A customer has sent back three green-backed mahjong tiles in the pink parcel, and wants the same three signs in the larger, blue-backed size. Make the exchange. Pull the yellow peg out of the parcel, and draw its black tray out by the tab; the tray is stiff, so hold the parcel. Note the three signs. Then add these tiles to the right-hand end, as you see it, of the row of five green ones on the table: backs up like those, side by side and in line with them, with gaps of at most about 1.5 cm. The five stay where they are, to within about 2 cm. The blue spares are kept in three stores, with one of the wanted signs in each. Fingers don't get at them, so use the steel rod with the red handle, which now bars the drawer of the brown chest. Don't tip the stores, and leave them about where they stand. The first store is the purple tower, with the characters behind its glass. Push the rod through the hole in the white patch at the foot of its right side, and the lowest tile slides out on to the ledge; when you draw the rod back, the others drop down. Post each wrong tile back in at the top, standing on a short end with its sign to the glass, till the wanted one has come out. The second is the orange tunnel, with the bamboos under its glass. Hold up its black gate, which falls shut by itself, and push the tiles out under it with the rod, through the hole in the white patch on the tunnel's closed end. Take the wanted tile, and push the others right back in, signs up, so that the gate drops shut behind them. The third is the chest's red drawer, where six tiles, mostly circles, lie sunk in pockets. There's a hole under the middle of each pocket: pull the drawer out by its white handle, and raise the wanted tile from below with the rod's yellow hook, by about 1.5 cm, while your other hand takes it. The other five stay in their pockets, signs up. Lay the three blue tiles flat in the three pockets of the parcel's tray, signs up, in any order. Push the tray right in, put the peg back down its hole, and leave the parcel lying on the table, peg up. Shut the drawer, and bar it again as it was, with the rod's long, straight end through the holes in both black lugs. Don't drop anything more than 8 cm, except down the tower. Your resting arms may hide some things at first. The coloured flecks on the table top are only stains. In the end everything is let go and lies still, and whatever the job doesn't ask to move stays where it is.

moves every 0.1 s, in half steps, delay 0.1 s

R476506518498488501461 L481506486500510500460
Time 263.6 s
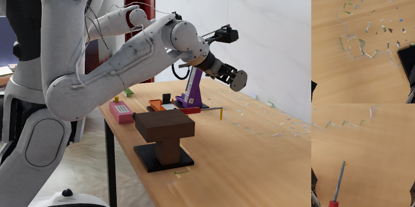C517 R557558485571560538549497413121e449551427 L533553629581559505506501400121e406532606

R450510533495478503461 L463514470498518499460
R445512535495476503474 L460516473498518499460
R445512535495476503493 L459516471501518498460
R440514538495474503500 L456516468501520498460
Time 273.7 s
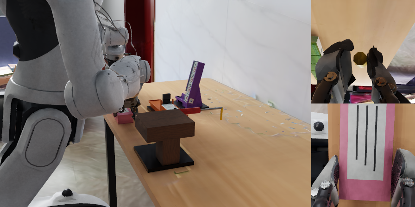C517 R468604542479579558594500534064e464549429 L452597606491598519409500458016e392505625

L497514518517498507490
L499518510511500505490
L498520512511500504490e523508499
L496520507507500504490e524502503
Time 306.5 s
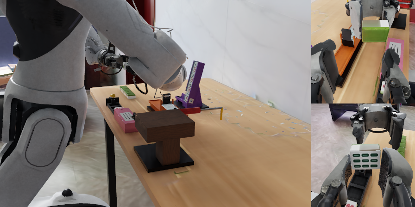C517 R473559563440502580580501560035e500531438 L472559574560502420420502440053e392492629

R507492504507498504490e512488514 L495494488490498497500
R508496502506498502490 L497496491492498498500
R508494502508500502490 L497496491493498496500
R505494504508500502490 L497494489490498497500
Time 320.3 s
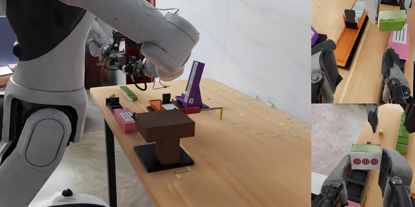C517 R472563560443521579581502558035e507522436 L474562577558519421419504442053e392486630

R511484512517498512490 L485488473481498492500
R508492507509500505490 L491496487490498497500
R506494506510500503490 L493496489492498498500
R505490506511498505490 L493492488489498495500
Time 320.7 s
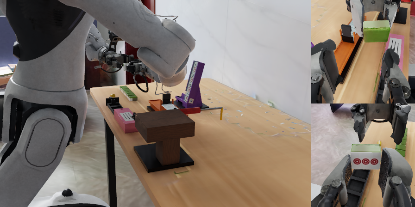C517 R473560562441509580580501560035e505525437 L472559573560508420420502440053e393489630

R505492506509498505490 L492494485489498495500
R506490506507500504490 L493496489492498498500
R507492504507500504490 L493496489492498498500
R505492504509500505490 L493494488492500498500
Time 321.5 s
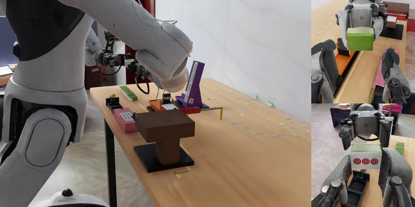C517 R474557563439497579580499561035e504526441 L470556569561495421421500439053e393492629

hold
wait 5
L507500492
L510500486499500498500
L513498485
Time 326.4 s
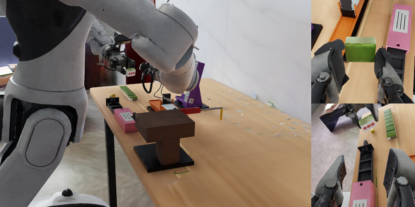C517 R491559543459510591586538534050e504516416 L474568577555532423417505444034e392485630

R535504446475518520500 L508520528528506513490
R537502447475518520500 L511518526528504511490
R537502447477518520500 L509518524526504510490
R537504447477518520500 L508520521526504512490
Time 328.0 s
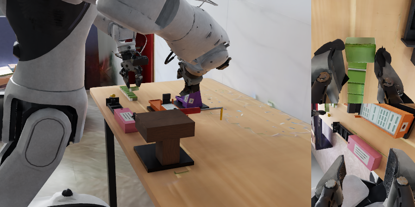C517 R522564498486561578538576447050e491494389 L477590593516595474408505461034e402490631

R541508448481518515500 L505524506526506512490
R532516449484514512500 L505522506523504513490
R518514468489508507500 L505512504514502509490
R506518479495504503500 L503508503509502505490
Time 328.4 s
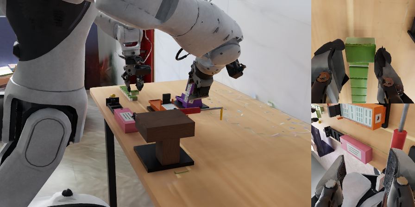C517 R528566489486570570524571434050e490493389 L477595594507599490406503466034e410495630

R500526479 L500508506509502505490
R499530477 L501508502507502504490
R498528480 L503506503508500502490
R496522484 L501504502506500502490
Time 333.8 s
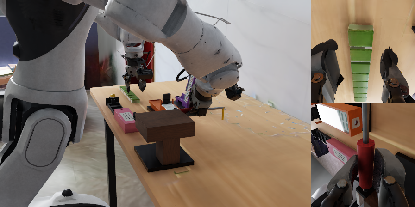C517 R527582489484571569522570432019e494498393 L478596595502600502406502465049e415498629

R498498499
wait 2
R499496502501500498507
R499494502501500496500
R504494501
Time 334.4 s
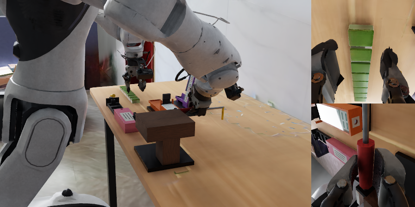C517 R527581488485571569522570432019e494497393 L478596595502600501406502465049e415498629

R508496502
R513498504
R517496507
R519494506
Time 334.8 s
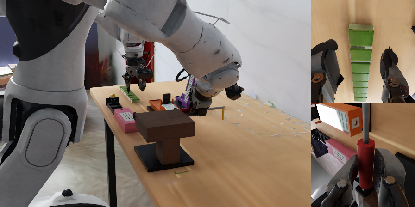C517 R528582489485571569522570432019e494497393 L478595595502600501406502465049e415498629

R519494506
R519496508
R519496508
R513494504
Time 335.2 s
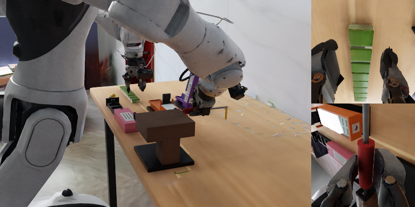C517 R530582489485571569522570432019e495498394 L478595595502600501406502465049e415498629

R508494502
R505494504
R505494504
R505494504
R505494504
R505494504
R504496501
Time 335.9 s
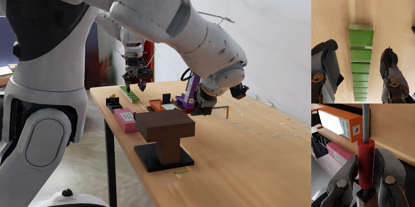C517 R531581490485571569523570432019e496498395 L478595595502600501406502465049e415498629

hold
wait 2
R508500502500500500490 L506486495497494495500
R515500505 L512472493494488492500
R528498511 L517472491493486488500
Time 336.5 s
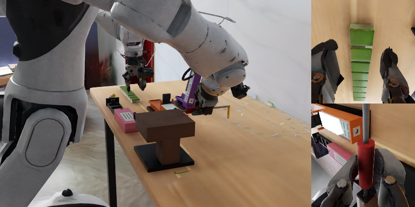C517 R533581490485571569522570432019e497498395 L478594595504600500407503462049e414497629

R538498514 L524480489492482485500
R555498519 L521484486492482485500
R566500522 L519486487491482487500
R572498524 L519486487491482487500
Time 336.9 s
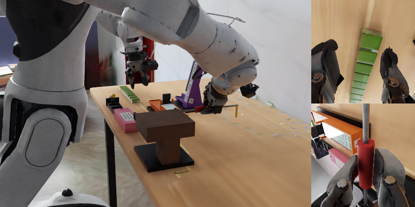C517 R541581493485571569522570432019e501500401 L483589593514599496414511450049e411495630

R573500522 L521486487492480485500
R573500522 L519486485490480484500
R572500524 L517486484490482486500
R566498522500504500490e522522557 L519486487491482487500
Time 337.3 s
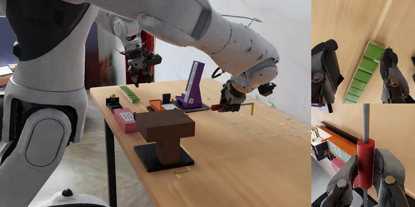C517 R554581497485571569523570433018e507503411 L487586591525597493423515438049e408494630

R561500521498506499490e517520553 L521486487492482485500
R530504518494520500490 L519488485492482485500
R505508512489532501490 L519490485491482487500
R489506509489534503490 L519492485490482486500
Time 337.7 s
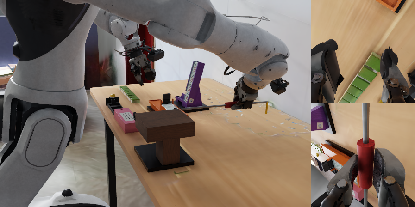C517 R566581502493573567515568428019e510505418 L492583588537592492436520426049e406494630

R487506509489534503490 L521492486490482486500
R486504512489532501490 L519494485491482487500
R486506510489532503490 L522494484492482485500
R484506512489532503490 L522498482491482487500
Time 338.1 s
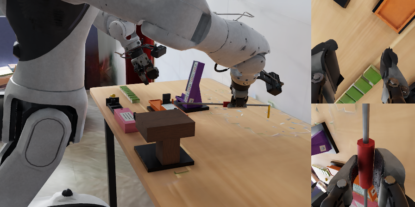C517 R565582503508579561496562421018e508505413 L497581586547588492448521417049e405494630

R486506512489534503490 L522498482491482487500
R486508512489534503490 L525498480490482484500
R485508514489532503490 L523500480490482484500
R482512518490532505490 L522504482491482487500
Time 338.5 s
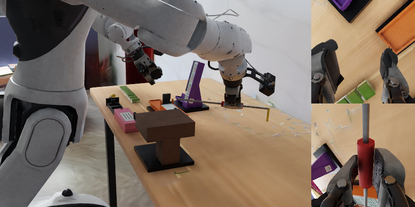C517 R564583504523585548471553420018e506509412 L503580583559581495464520409049e406498629

R484514518492532506490 L523504480491482487500
R484518518492532506490 L526504483490482486500
R484518518491534508490 L526506483490482486500
R481522519491534510490 L526508485491480487500e506544481
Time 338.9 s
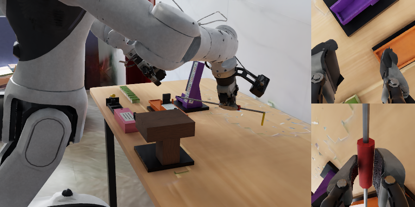C517 R563586507531589534450546427018e504516418 L508580580567574499479517404049e408504627

R481524519491534510490e500528546 L525510480491480487500e505546478
R484528518491534510490e504520547 L525510480490482484500
R487528515491532510490 L526510483492482485500
R486528517491534510490 L526512485491480487500
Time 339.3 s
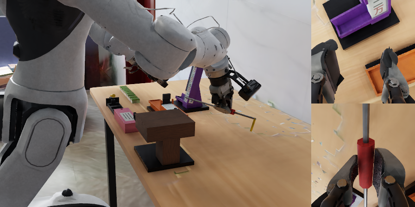C517 R561590510532593520429537440018e504523427 L514581577575566505495513401049e409512623

R485530514492536512490 L527510481490482486500
R482530518492532512490e511498552 L526510483491482487500
R486528517493530510490e514490548 L523510486491482487500
R497514510493516504490 L514508488494488492500e490542465
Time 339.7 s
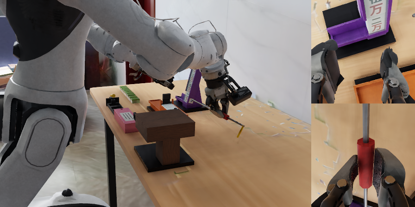C517 R558596513527596507413527459018e505525438 L520582574580559512510506401049e411520618

R496508511496506501490 L508508494497492497500e486534471
R495508511 L507506496497494497500
R491508514e510486509 L507506496497494495500
R495508511e512484508 L507504496497494495500
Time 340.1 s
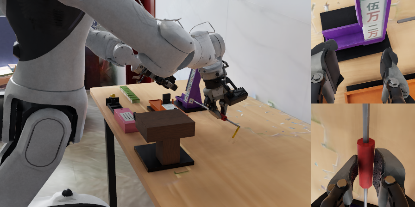C517 R557598516526597504411525463018e506525443 L522583573582556515516503401049e410527612

R498506508498500499490 L506504495497494497500
R497506510 L507502496499494496500e487524473
R493508510499502502490 L508504494499496496500e484528470
R496506505 L501508496
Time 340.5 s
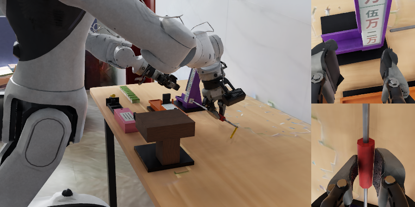C517 R556599518526597503410525464018e507523445 L523583572583553517520501402049e409530609

Re506492502 L500504500
Re506492500
hold
R501502496
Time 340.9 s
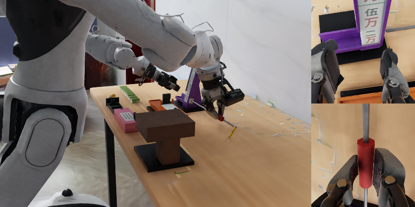C517 R556599519525597503410525464018e507522446 L524583572583553518521500402049e408531607

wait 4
R499498504
R497498510
R496498511
R494498513
R494498513
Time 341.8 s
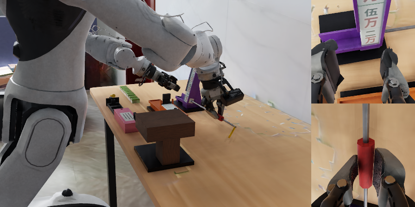C517 R555599520525597503410525464018e508522447 L524583572583553518521501402049e408532607

R494500513
R494498513e508488507
R494498513e508488507
R498496512
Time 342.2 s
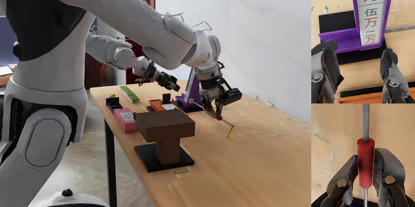C517 R554599522525597503410524464018e508522448 L524583572583553518521501402049e408532607

R498498508
R499498504
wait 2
R494498513 L504508528490496505500
R491500522 L507514559483492509500
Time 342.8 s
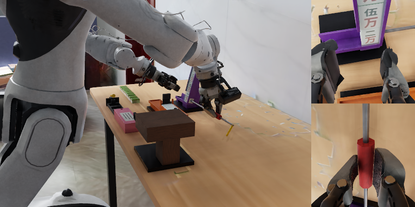C517 R554599523525597502410525464018e508521449 L524584572582554517520499402049e408531607

R489500530 L512512583484490510500
R492500519 L509508553490494505500
R490500524 L503500524e490506493
R486500533 Le491510489
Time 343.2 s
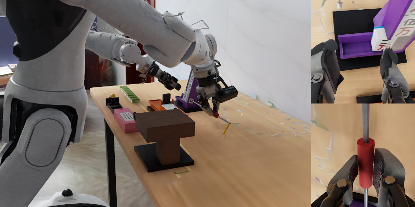C517 R553599527525597503410525464018e508521453 L525586583579560515525491404049e407529610

R482498545
R483500543
R485500535
R488498532
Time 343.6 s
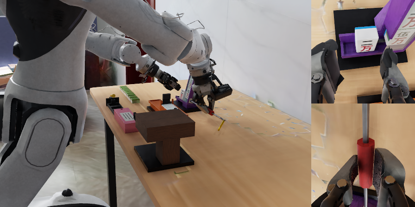C517 R549599535525597503410524464018e507521460 L525587583579560515525491404049e405530608

R494498519
R498498508
R510498480
R519498458
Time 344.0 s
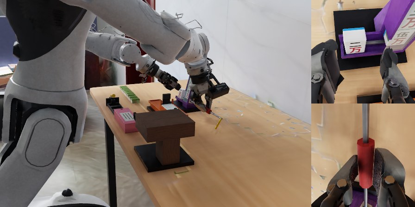C517 R548599537525597503410524464018e506521462 L525586583579560515525491404049e405530608

R522500450
R514500460 Le495508490
R510500467e511490466 Le493510488
R505500483e509490478
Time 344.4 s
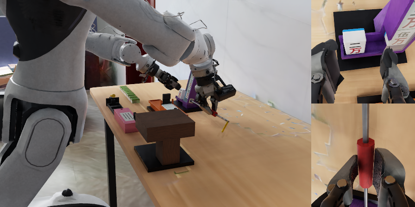C517 R552599530526597502410525464018e508521455 L525586583579560515525491404049e405531608

R509498486
R507498485
R507500483
R506500487
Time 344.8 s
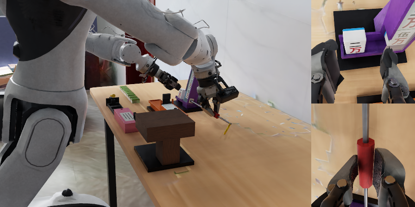C517 R553599525525597502410524464018e509520451 L525586583579560515525491404049e404532607

R504498487
R504498487
R506500487
R505500491 Le497508491
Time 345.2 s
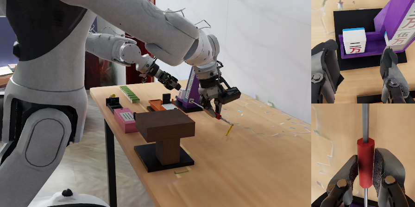C517 R554599523525597502410524464018e509520449 L525586583579560515525491404049e404532607

R501498496 Le497508491
hold
hold
hold
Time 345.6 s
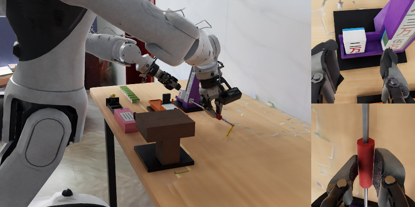C517 R554599522525597503410524464018e509519448 L525586583579560515525491404049e404532606

Le514484521
Le529466540
L503498503e540456546
L504498501e543454543
L501498502e545454539
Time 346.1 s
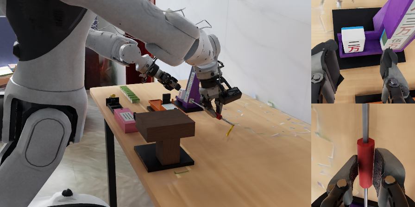C517 R554599522525597503410525464018e509519448 L525586583579560514526489404049e409526613

L501498504e546452535
L503498505e549450532
L503496505e551450526
L503496505e552448522
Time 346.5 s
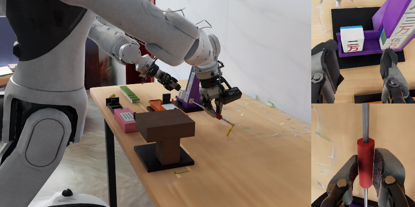C517 R554599522525597503410525464018e509519448 L525587582578560514526489404049e417518619

L503496505e554448516
L503496505e553448512
L503496503e554448508
L504496501e556448502
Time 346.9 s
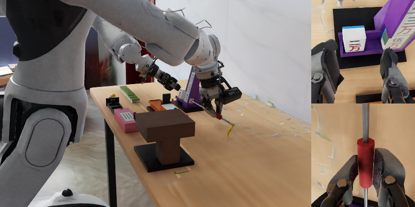C517 R554599522525597503410525464018e509519448 L525587583578560515526489404049e429506623

L503496503e555448498
L503496505e554450494
L503496505e556450488
L503496503e555452483
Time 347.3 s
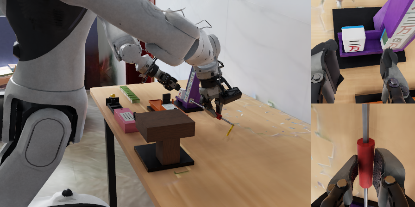C517 R554599522525597503410525464018e509519448 L525587583578560515526489404049e440496622

L503496503e555452479
L503498503e554454475
L503498505e553456470
L502496507e550456465
